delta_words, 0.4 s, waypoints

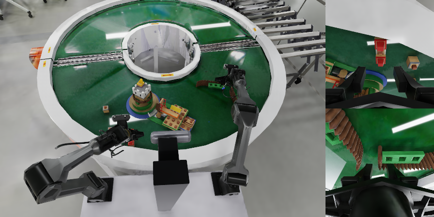R 414 846 777, 9 87 48, -98 1 18, 30. L -156 797 385, -1 91 41, -100 3 -9, 50. Camera 920, 1 82 57, 100 -1 0

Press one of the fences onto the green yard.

R right 2 down 21 away 11 tipaway 0 open 1 L right 0 open 1
